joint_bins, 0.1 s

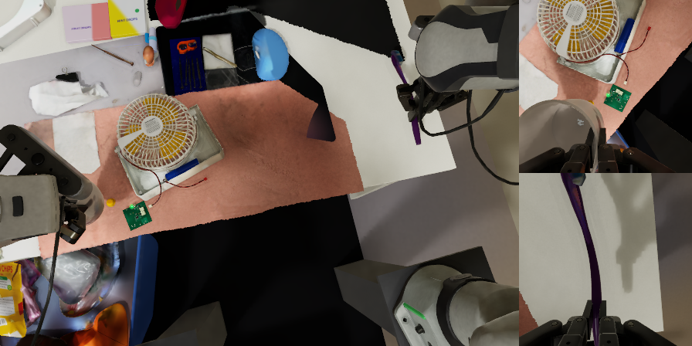R joints -5 4 -5 -149 3 139 1, 365 -367 63, -23 7 -97, -26 -97 -1, 10. L joints -10 -34 10 -169 2 139 51, 335 279 177, 7 -9 -99, -80 -60 0, 7. Camera 209 6 756, 18 -5 -98, -27 -96 0

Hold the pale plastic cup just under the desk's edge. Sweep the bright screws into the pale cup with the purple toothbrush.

128 131 128 129 128 130 128 0 129 133 133 127 127 135 132 1
